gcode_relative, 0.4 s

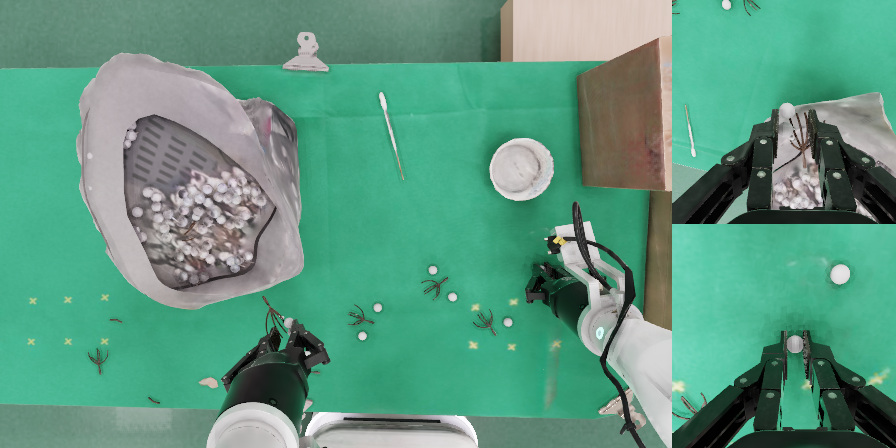R 471 -163 23, 10 1 -99, 19 -98 1, 13. L 424 223 252, 8 4 -100, -36 93 1, 24. Camera 625 126 889, -10 6 -99, 2 -100 -6

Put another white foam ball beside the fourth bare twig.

T1 G91 G1 X-39.7 Y31.7 Z32.8 A0.1 B1.9 C-7.3 S0.0
T2 G91 G1 X0.0 Y0.0 Z0.0 A0.0 B0.0 C0.0 S2.4
